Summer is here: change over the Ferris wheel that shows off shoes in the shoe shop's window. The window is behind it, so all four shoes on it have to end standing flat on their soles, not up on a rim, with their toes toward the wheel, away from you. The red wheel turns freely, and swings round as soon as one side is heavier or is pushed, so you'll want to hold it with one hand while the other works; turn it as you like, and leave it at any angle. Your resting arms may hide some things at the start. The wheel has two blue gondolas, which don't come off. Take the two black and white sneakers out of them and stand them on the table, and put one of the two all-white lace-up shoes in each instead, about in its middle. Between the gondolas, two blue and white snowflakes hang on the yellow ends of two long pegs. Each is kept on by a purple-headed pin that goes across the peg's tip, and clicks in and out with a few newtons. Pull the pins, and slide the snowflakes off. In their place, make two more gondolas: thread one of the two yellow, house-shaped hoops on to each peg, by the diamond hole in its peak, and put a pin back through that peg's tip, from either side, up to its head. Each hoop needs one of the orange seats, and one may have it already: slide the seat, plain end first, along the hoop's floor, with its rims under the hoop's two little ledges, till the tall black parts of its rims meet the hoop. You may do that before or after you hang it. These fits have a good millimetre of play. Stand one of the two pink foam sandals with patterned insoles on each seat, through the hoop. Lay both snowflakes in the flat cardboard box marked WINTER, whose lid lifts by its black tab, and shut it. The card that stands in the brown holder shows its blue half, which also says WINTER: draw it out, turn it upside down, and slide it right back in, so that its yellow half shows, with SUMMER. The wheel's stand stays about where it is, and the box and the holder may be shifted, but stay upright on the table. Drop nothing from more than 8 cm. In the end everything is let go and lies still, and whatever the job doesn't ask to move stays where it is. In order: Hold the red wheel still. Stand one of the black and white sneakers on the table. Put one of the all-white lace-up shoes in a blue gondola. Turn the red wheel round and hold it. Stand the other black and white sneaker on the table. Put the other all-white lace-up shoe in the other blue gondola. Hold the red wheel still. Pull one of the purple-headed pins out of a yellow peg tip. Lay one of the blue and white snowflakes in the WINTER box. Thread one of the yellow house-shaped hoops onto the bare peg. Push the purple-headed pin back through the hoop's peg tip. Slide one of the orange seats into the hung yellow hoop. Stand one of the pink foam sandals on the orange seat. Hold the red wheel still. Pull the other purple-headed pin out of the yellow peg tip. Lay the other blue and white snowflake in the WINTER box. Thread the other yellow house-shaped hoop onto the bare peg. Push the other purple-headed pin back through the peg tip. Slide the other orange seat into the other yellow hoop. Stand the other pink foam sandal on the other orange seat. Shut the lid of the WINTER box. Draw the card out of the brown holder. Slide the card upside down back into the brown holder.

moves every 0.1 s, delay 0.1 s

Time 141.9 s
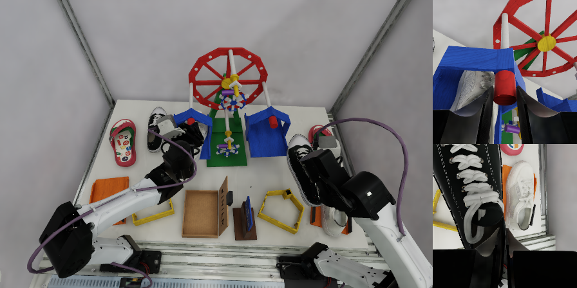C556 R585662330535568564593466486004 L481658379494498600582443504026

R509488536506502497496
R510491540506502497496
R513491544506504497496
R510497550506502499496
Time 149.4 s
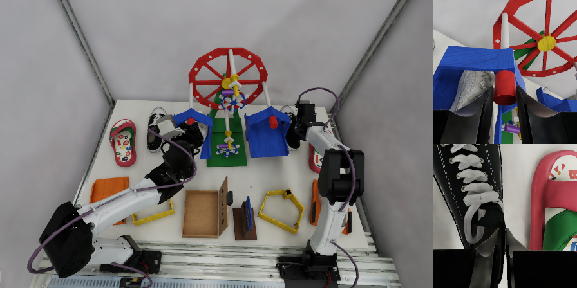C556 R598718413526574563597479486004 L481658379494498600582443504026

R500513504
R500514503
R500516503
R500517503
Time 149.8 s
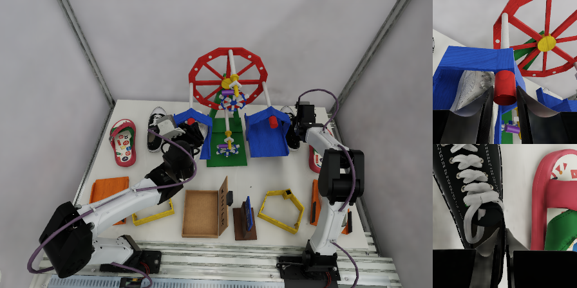C556 R598719413526573564597479485004 L481658379494498600582443504026

R500516503
R500514503
R500514503
R500515502
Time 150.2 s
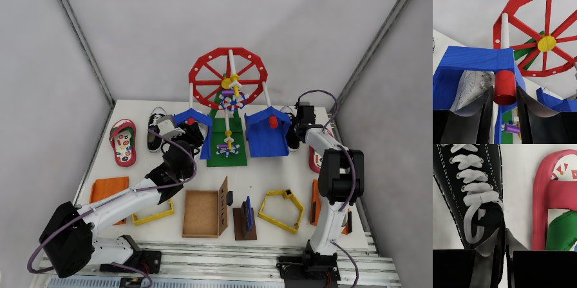C556 R598719413526572564597479485004 L481658379494498600582443504026

R500515501
R500515501
R500515501
R500513501
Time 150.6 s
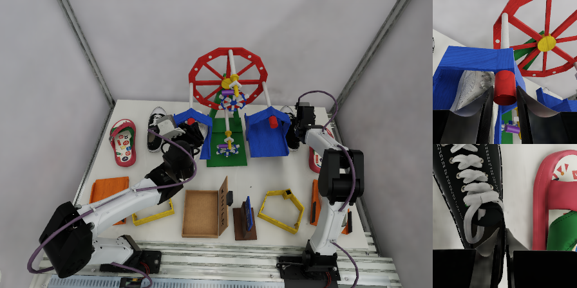C556 R599720413526572565597479485004 L481658379494498600582443504026

R500511501
R500509499
R500509499
R500508499
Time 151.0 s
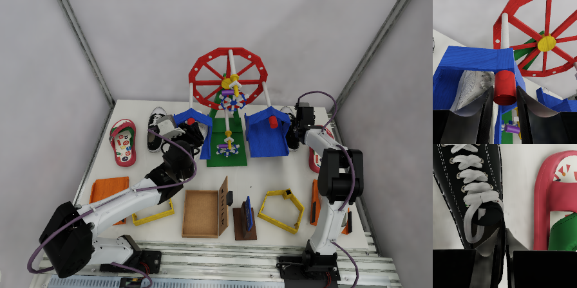C556 R599721414526571565597479485004 L481658379494498600582443504026

R500508499
R500500500500500500496
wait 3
R500500500500500500524
R500500500500500500524
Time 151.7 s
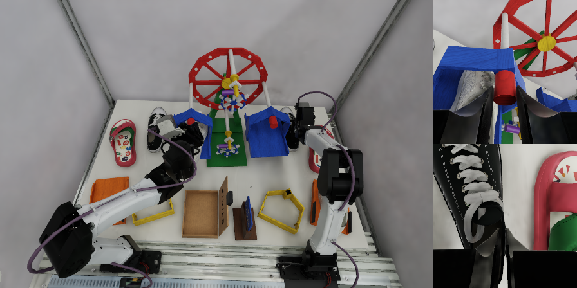C556 R599720414526571566597479485006 L481658379494498600582443504026

R500501498499500500521
R500506492496500500500
R500507490494500500500
R500507490494500500500
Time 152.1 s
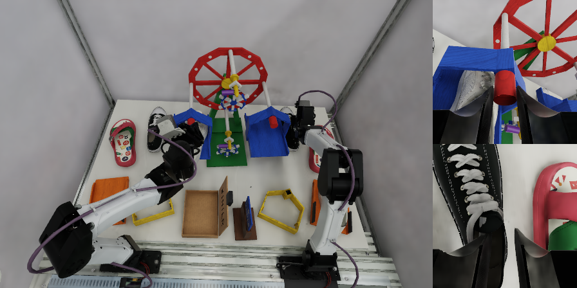C556 R599719416526568569597480484027 L481658379494498600582443504026

R500507490494500500500
R499503491496500500500
R499499492497500500500
R495486486497500500500
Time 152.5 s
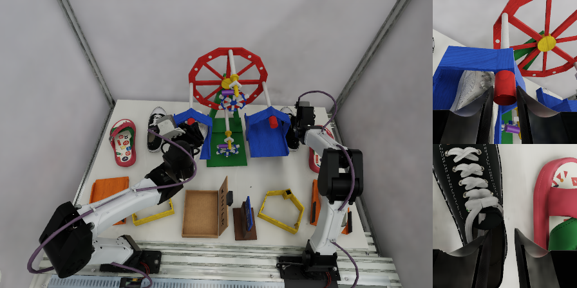C556 R599720415526569567597480484027 L481658379494498600582443504026

R491473481497500500500
R490462473497500500500
R488452468
R492455463500500501500
R497465457501501501500
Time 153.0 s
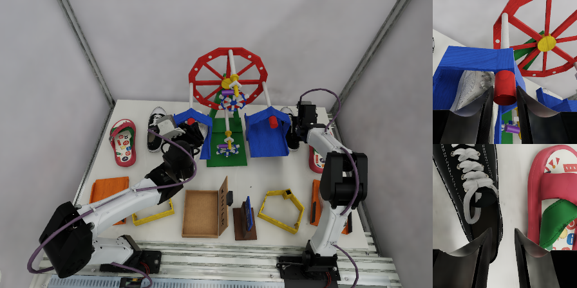C556 R598711408526572564596479484027 L481658379494498600582443504026

R503477452500502502500
R507485451499503502500
R509485454500503502500
R511484455501503502500
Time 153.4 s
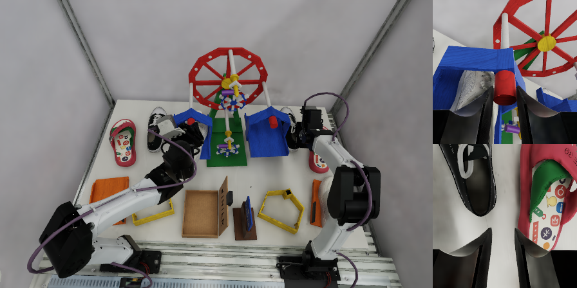C556 R598708393527574561596479483027 L481658379494498600582443504026

R508485467502502502500
R507486467502502503500
R506488465502501503500
R508491457500501503500
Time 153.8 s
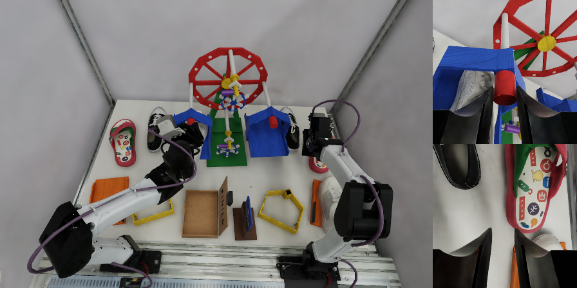C556 R602706382529575560596479480027 L481658379494498600582443504026

R506489466501501503500
R505487467502500503500
R505490465501500503500
R507494455499500503500
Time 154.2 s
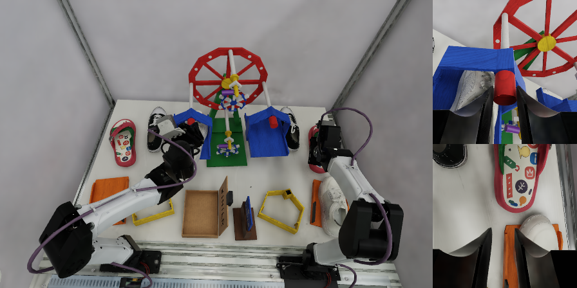C556 R605704370529575559595481476027 L481658379494498600582443504026

R505493465
R504493465500499502500
R504495463499498502500
R507498455497499502500
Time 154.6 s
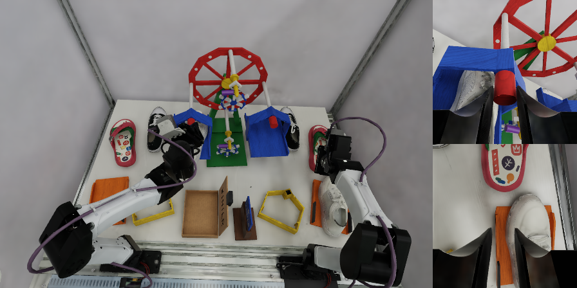C556 R608702359530576558595483473027 L481658379494498600582443504026

R505496464498498502500
R504495465498497502500
R503498462498497502500
R505501454497498503500
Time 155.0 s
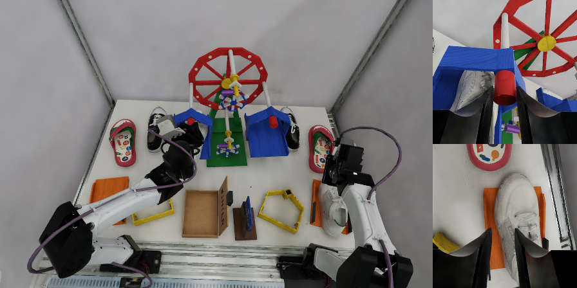C556 R612700348531577556594484470027 L481658379494498600582443504026

R502500463498497502500
R501498465498496502500
R501501464496496503500
R502502459496496503500
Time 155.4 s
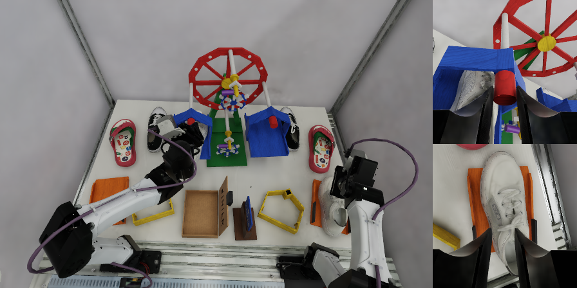C556 R615699336532577555593485467027 L481658379494498600582443504026

R501501464497496503500
R498502470497494503500
R496503475497493503500
R496504478497494503500
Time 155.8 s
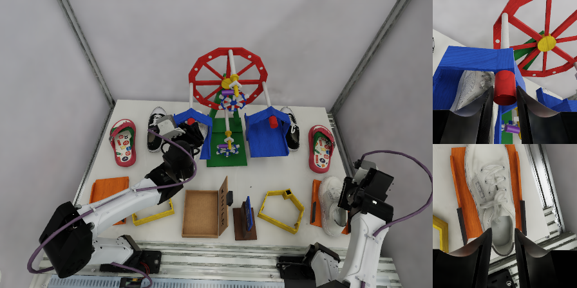C556 R618698325533579552592485465027 L481658379494498600582443504026

R496503481498494502500
R495502485499494502500
R494503488499494502500
R494503490500494502500
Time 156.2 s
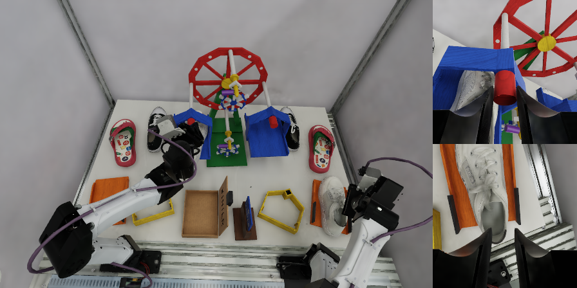C556 R619698319533580550592485464027 L481658379494498600582443504026

R494502492500494502500
R495502492500495502500
R495501493500495502500
R495501496501495502500
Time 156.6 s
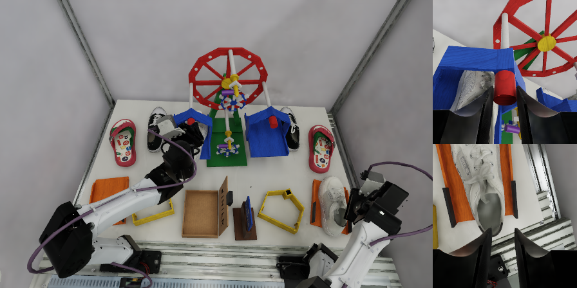C556 R619698316532581549592485465027 L481658379494498600582443504026

R495500499501495501500
R494500502502495501500
R494499503502495501500
R495500503502495501500
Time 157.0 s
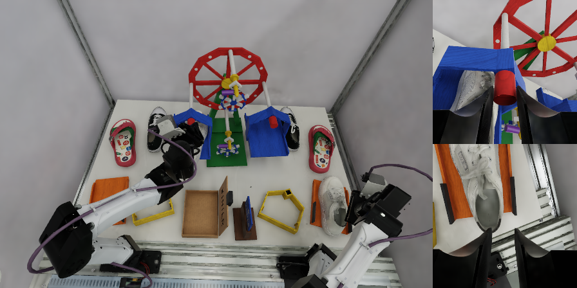C556 R619698315532581550592485465027 L481658379494498600582443504026

R495500503502495501500
R496500503501496501500
R497500502
R498501501
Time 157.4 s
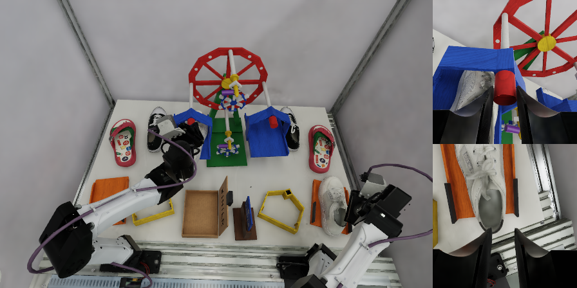C556 R618698315529580552594486468027 L481658379494498600582443504026

hold
hold
hold
hold
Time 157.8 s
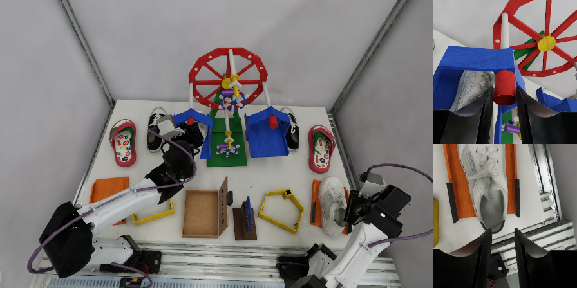C556 R618698315529580552594487469027 L481658379494498600582443504026

R501503500
R501506501
R502509502
R503509503
R505507506
R507506507502501497500
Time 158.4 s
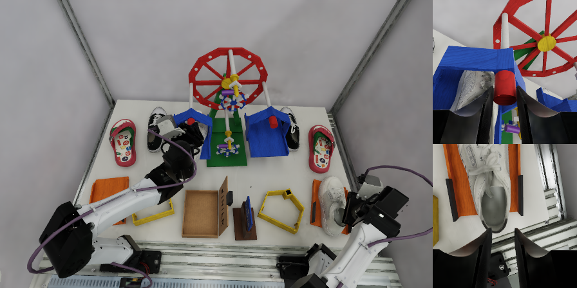C556 R617701315527582550594488469027 L481658379494498600582443504026

R507506508503501497500
R507506508503501497500
R507503508503501497500
R507502509503501497500
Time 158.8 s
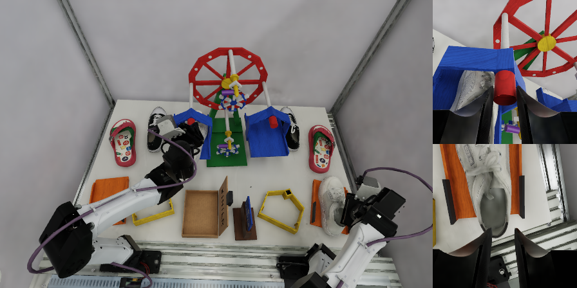C556 R618705315527582551594488469027 L481658379494498600582443504026

R507503509502501497500
R507505509502501497500
R507507508502501498500
R508506507502502498500
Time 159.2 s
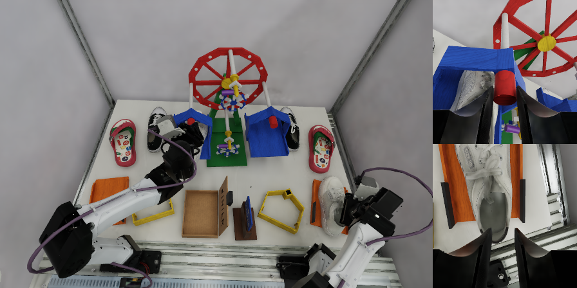C556 R618707316527582551595488470027 L481658379494498600582443504026

R508506507502502498500
R507504507502502498500
R507504507502502498500
R507504507502502497500
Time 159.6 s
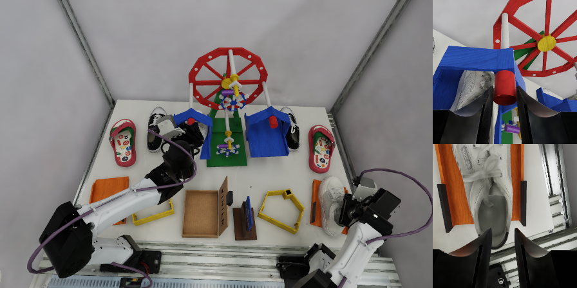C556 R619709317526582551595488470027 L481658379494498600582443504026

R508506508502502497500
R508507508502502498500
R508505507502502498500
R508504507502503498500
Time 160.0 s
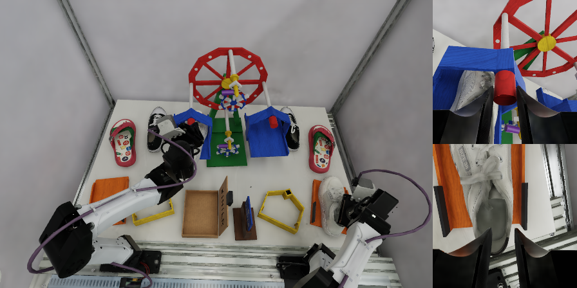C556 R619712318526582551595488471027 L481658379494498600582443504026

R508504507503503497500
R508505507503503497500
R508506507502502498500
R508504507502502498500
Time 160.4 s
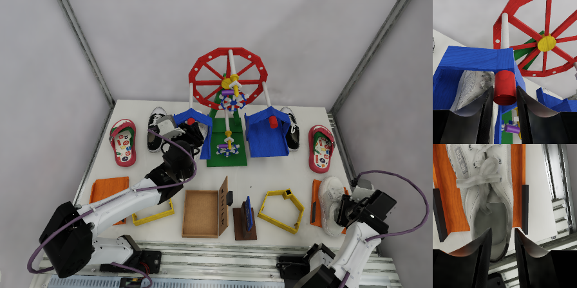C556 R620714318527582551595488470027 L481658379494498600582443504026

R508504508502502498500
R507505507502502497500
R507505507502502497500
R508506507502502497500
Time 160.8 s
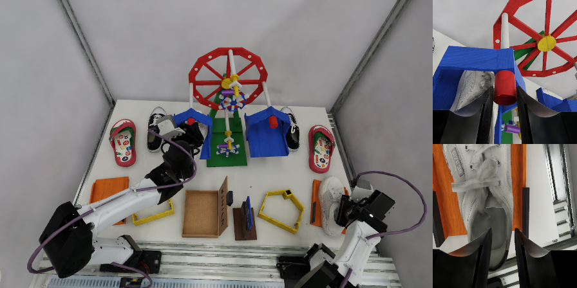C556 R620717319526582551595488471027 L481658379494498600582443504026

R508504507502502498500
R507502507502502498500
R507499506503502497500
R506497505503502497500
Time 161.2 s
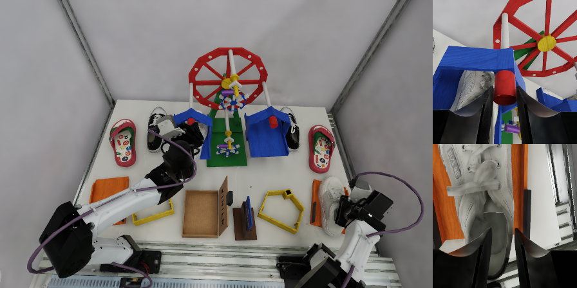C556 R621719320526582551595488471027 L481658379494498600582443504026

R505497504502502498500
R505496504502502498500
R505496504502502498500
R504497504502502498500
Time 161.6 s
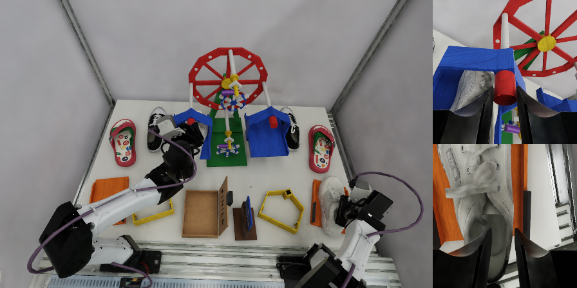C556 R621719320526582551595488470027 L481658379494498600582443504026

R503497503502502498500
R502498502
hold
hold
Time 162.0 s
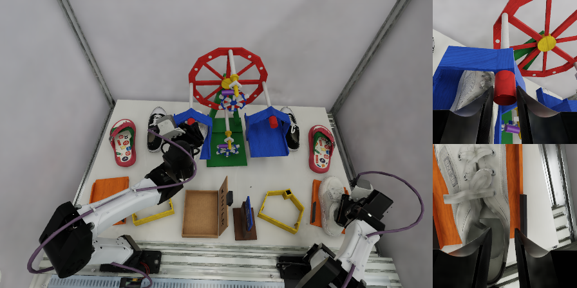C556 R622718321529580552594487468027 L481658379494498600582443504026

hold
hold
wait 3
R500501500499500500473
R500501500499500500473
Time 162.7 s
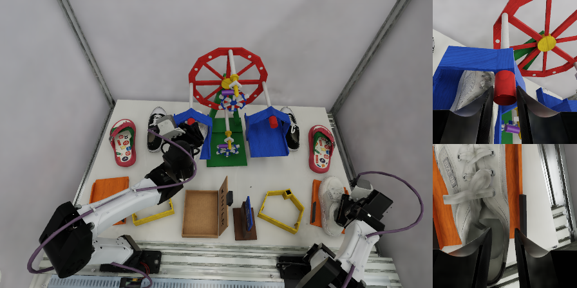C556 R622718321529580552594487468017 L481658379494498600582443504026

R500501500499500500483
R497501500
R497501500
R497501500
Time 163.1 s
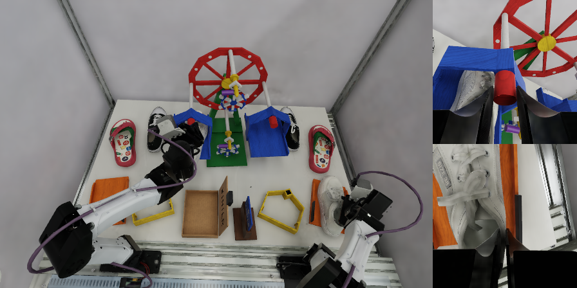C556 R623718321530580551594485468005 L481658379494498600582443504026

R497501500
R498501500
R498501500
R498501500
R498500500
R498500500
R498500500
R498500500
R498500500
R498500500
R498500500
R498500500
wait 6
R498483500
R499466500
R500450500
R508438504503501496496
R510432508505501493496
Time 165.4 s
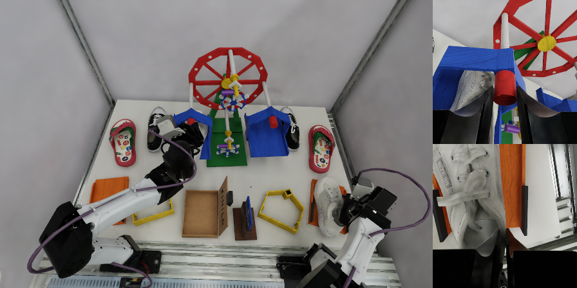C556 R619709319523584550595491470005 L481658379494498600582443504026

R508433507504501493496
R498432510506500491496
R488430514508499490496
R481430516509498489496
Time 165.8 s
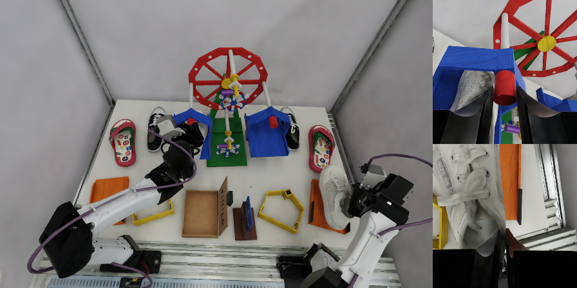C556 R615691323521582554597492475005 L481658379494498600582443504026

R479430514510500489496
R477437509509500489496
R473444506508499490496
R473458502505498492496
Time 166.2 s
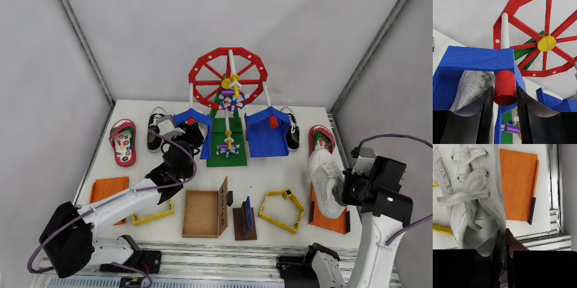C556 R601675326515579560599490489005 L481658379494498600582443504026

R475467500504499493496
R479473500504500493496
R479477502504500494496
R477478504505499495496
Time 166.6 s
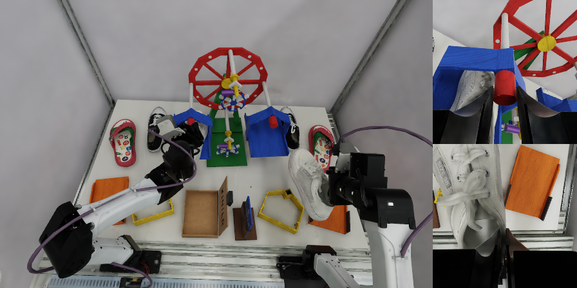C556 R586669322505582557599490506005 L481658379494498600582443504026

R475478506507499496496
R486479509509503496496
R488481512510504497496
R490482515511505498496
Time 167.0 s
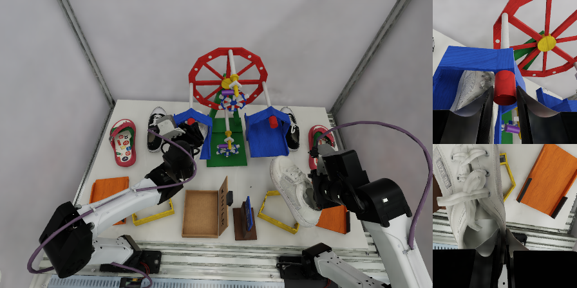C556 R575669319499586552598491517005 L481658379494498600582443504026

R487482517512503498496
R486482518512502499496
R494482520513505499496
R501486523514507499496
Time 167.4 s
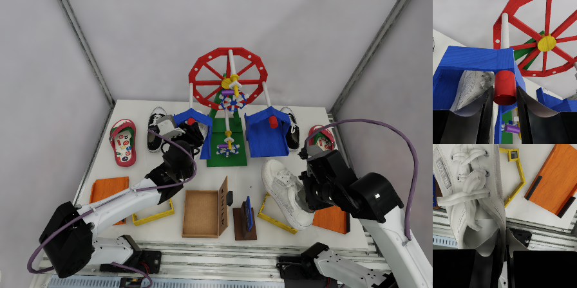C556 R570669318496587548597491523005 L481658379494498600582443504026

R505490526515508498496
R507492527515507498496
R506494528515507498496
R505496529515506499496
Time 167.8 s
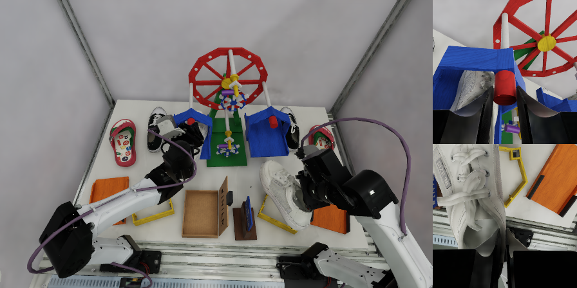C556 R569670318498588547597491522005 L481658379494498600582443504026

R505495530516506499496
R505495530516506499496
R505491529516505499496
R504489528516505499496
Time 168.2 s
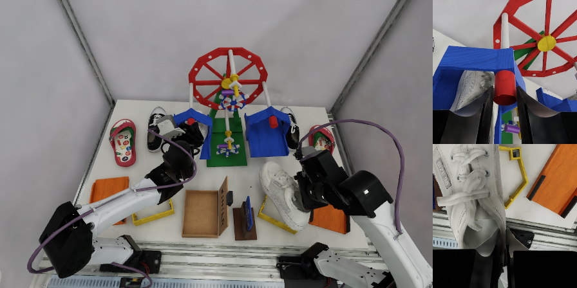C556 R569673319498588547597491521005 L481658379494498600582443504026

R505487527516505499496
R505487526516504499496
R505488525515504499496
R506488525515505498496
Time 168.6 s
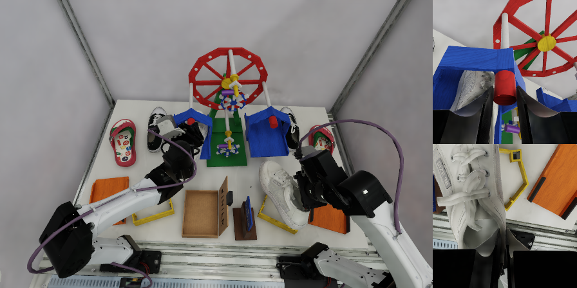C556 R569673320497588548597491521005 L481658379494498600582443504026

R505488524514504498496
R504489522512504498496
R503491518510503499496
R502493513507502499496
